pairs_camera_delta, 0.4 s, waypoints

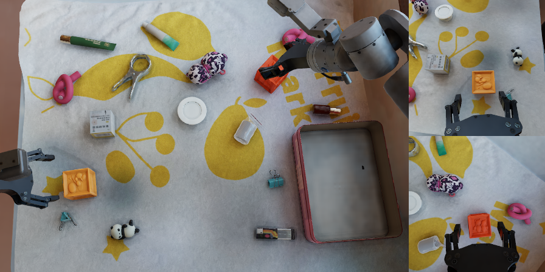R 151 -161 814, -37 -13 92, 71 -68 19, 72. L -296 81 749, 62 6 78, 20 95 -23, 72. Camera 846, 2 -25 -97

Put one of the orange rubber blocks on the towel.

R: position x=+4 y=+4 z=+3 rotation rx=-0.6 ry=-0.2 rz=-2.9 | L: position x=-4 y=+12 z=+4 rotation rx=-0.5 ry=+0.2 rz=+3.6
